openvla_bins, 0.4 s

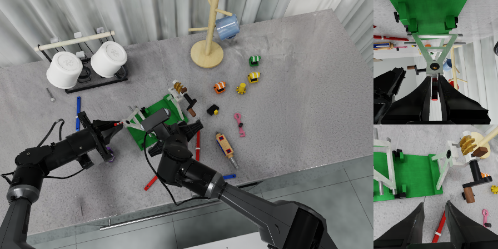R -31 10 693, -3 -32 95, 84 -52 -14, 29. L -198 4 678, 73 -40 55, -60 -77 22, 8. Camera 759, -1 -40 -92

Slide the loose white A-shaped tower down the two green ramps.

128 128 128 128 128 128 76 129 129 128 127 127 129 0
